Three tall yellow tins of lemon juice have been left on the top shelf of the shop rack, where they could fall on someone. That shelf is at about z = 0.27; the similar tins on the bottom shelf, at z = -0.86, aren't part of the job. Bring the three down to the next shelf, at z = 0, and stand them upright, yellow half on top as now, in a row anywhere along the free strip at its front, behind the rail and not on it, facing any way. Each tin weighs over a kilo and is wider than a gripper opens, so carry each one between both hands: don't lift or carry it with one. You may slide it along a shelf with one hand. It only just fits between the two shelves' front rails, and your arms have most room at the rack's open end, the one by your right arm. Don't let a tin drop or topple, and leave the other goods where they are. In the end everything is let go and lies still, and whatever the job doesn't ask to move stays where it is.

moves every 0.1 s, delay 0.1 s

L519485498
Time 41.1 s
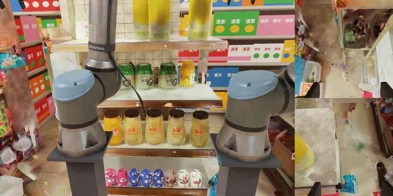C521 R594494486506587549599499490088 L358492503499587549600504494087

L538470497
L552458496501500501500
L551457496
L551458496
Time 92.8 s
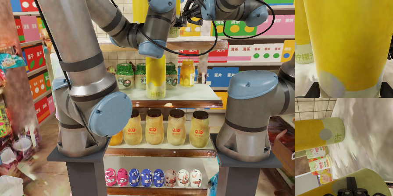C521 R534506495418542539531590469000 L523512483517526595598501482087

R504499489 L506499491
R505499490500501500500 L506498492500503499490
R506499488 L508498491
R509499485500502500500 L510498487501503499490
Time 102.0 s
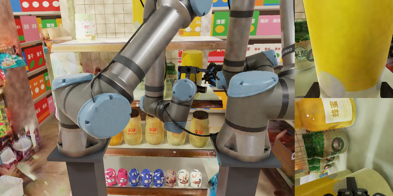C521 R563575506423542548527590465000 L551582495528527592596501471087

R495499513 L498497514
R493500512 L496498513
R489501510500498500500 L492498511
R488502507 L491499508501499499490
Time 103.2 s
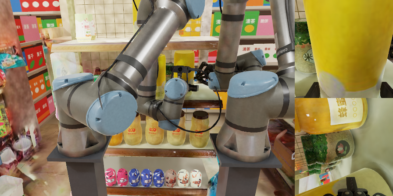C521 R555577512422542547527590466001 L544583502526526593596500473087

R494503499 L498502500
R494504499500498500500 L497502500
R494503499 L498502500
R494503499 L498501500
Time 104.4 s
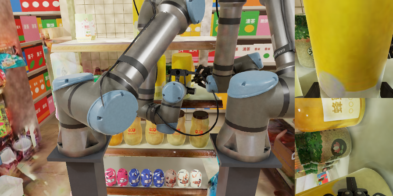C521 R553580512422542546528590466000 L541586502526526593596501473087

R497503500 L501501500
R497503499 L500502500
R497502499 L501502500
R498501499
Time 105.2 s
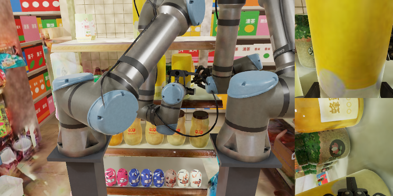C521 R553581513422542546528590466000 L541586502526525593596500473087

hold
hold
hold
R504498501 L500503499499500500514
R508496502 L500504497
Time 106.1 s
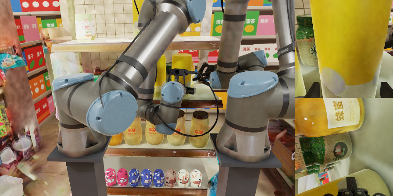C521 R559575512421542545528590466000 L540583498525526593597500474087

R504499485 L500487488501497499500
R504499485501499498500 L500486489501497499500
R503499488 L500489491
R503499488 L500490490501498499500
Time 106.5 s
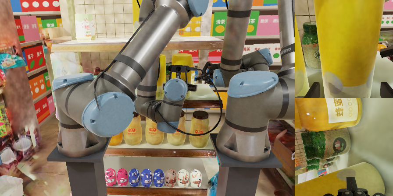C521 R560575507422543545530589467000 L540578494522524595597500478087

R503499487501499499500 L501489490501498499500
R503499484 L501487488501497499500
R504498485501499498500 L501487488501497499500
R503499490 L500491492
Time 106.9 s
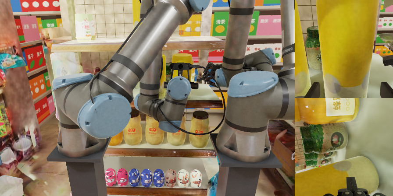C521 R561576502422544544532589468000 L540575490519523595598499481087

R502498490 L501491492
R502498488501500499500 L501490492500498499500
R503497484 L501486489
R503497485501499498500 L501487489501497499500
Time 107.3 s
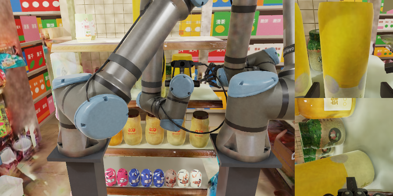C521 R562575497422545544533589469000 L541571487517523596599498483087

R502496485 L501486490
R502494485 L502487490
R502494485501500499500 L501486491500499500500
R502494485 L501487491
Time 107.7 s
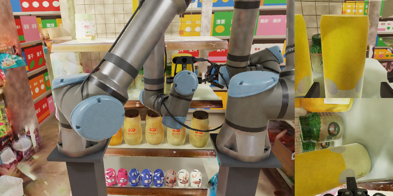C521 R563573492423546544535589469000 L541567484515522596599498485087

R501488481502499499500 L501482489499499502500
R502481476503499499500 L501478486
R501474472504500499500 L500474485498500503500
R500474472503501499500 L498475486497500503500
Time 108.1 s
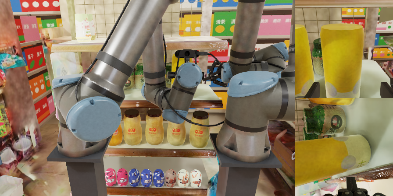C521 R563568484423545545536589472000 L541560479514524596599501485087

R498472474503501500500 L496474488496501505500
R498471475 L495474489496502505500
R497469478503500501500 L493474491495503505500
R495468481 L493475492495503505500
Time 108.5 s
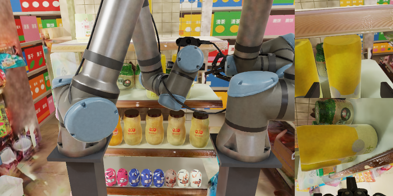C521 R562557474423544547536590475000 L540551475514530594598507483087

R493467485502500502500 L490475494494503504500
R492466488 L489476496494503504500
R491467492502499502500 L486476498493503503500
R489465495 L486476499494503503500
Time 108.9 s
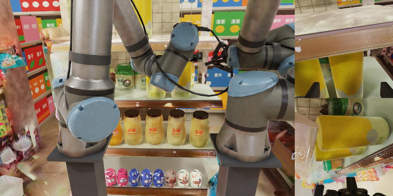C521 R559545470422542547534591476000 L536542474516538591597510479087

R488466500501498501500 L484477502494503502500
R488465503501497500500 L484478504494503502500
R488467510500497500500 L483479508493503501500
R488467514500497499500 L484479509493503501500
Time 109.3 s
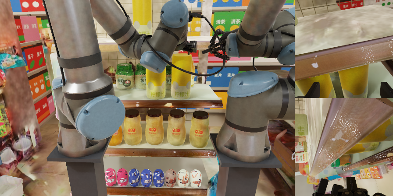C521 R555533471421541545535591479000 L530534475518546587596511474087

R490475514 L488483509495503500500
R493482511 L492488507497502500500
R495488510500499499500 L494491506498501500500
R495487511 L494491506498501499500
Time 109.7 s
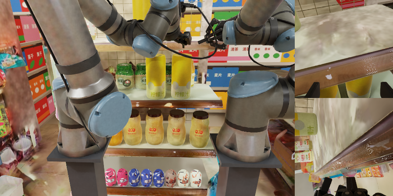C521 R552526475420541544536591479000 L527529478520551584595510471087

R495488510 L494491506498501499500
R495488510 L494492507498502499500
R495488510500499499500 L494492506
R495488511 L494492507498502499500
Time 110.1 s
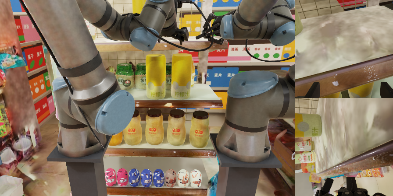C521 R550522479420542543537591479000 L525526481522553582595509469087

R495488511 L495492506
R495489512 L495491507498501499500
R497492508 L496494504
R497492508 L496494505499501499500
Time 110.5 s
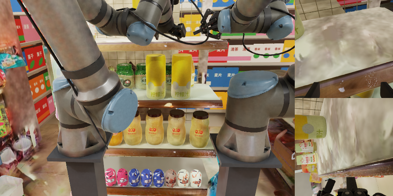C521 R549518483420543542537590479000 L523524483524554580594507467087

R496490509 L496494505
R494488512501500499500 L494492507499502499500
R495489512 L494492507
R495489512 L494492507499502499500
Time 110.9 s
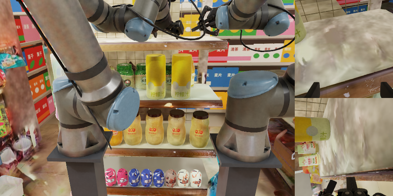C521 R547515486421543543538590480000 L521522485526555579594506465087

R497492509 L497494505
R496493509 L495495506500502499500
R495493511 L494496507
R494492514501499499500 L492496509500502499500
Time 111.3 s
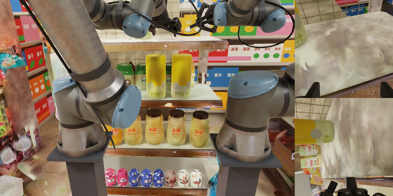C521 R546512490421543543538590480000 L519520488528555579593505464087

R494492514 L493497508
R495492513 L492496508499501500500
R494493514 L492497509499501500500
R494494515 L492497510
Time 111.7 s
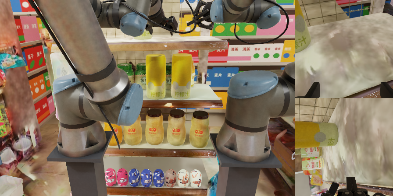C521 R544509495421544542539590481000 L517519491529556577592504462087

R493495515501501500500 L492498510500502499500
R494495515 L491497509
R494495514 L491498510
R494496515 L491500509500501500500
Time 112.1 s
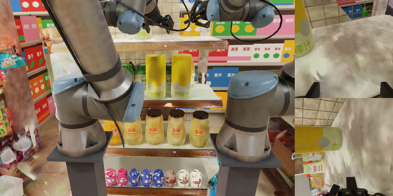C521 R541508500421543543539590481000 L514518495531556577592503461087

R493497515 L491499510
R493497516501500499500 L490499510500502499500
R494497515 L491500510
R494497515 L490499510
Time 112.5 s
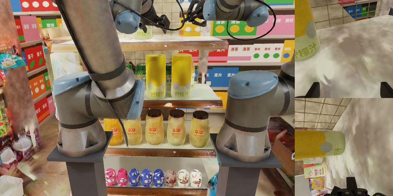C521 R539507506421544543540590481000 L510517499533556576591502459087

R496498511 L494501507
R495498511501501500500 L493500507500501500500
R495498512 L493500508
R493498515 L490499511501502499500
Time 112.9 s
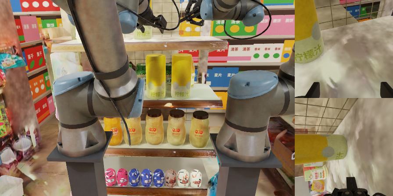C521 R537507510422544544540590482000 L508518502534556576591502458087

R493499515501500500500 L490499511
R493499515 L490499511
R495499512501501500500 L492501507
R495498512 L492501507500501500500
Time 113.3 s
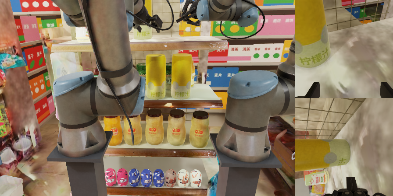C521 R535507516422543545540590482000 L504518506535555576590502457087

R494498513502501500500 L492500508501501499500
R493498516 L490500510
R494499516 L490501510501501499500
R494499515501501501500 L489501510
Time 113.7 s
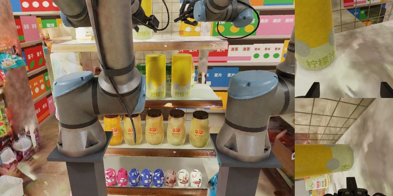C521 R533507521422543546540590483000 L501517509536554576590502456087

R494499513 L491501509501502500500
R494499513 L492501509
R494499514501501500500 L491500509501502499500
R494499515 L490500510
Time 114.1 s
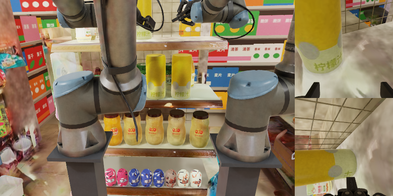C521 R531507526422542548539591484000 L498518513538553576589502454087

R494499514502501500500 L490500509501501499500
R494499513 L491501508501501499500
R494499512 L492500508
R495499510501501500500 L494501506
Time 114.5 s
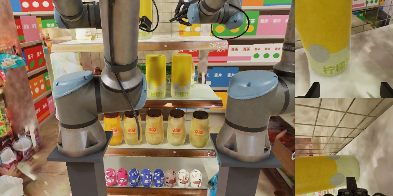C521 R529507530423541549539591485000 L494517516540551576588501453087

R496499509 L495501505501501500500
R497499508 L494499505
R497499508501500501500 L494500505501501499500
R497499507 L495501504
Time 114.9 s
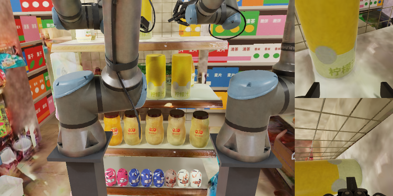C521 R528507533423540550538591485000 L492518518541550576588501452087

R497499506 L495500504501501499500
R497499506501501500500 L496500504
R497499506 L496500503
R497499505 L497501502
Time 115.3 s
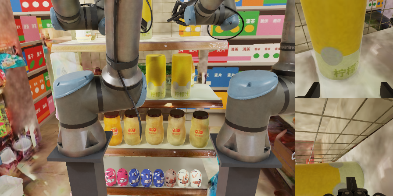C521 R527507536424539551538592486000 L491518519542549576587501451087

R498500504 L497500502
R498500504 L498500503500501499500
R499499504 L498500503
R499498504 L498500502
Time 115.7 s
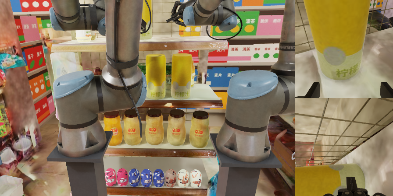C521 R526507537424539551538592486000 L490518520543549576587500451087

R499499503 L498500501
R499500503 L498499501
R499500503501501500500 L498499502
R498499503 L498500502501500500500
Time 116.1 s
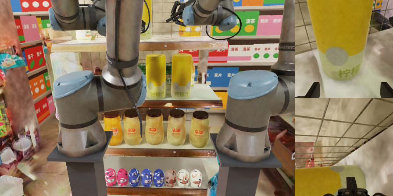C521 R526507538424539552538592486000 L489517521543549576587500451087

R498499503 L498500502
R499500502 L498500501
R499499503 L498501501
R499499503 L498501501500501500500
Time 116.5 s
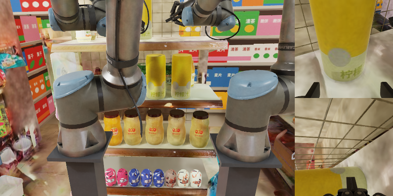C521 R526507539424539552538592487000 L488517521543548576587501451087

R499499503 L498500502
R499500503 L499500502
R499500502
hold
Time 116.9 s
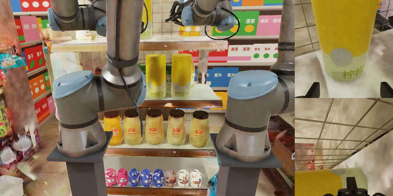C521 R525507540424539552538592486000 L488518522544548576587501450087

hold
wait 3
R494501502 L501500504
R489503503 L503500509
R485505505 L504500512
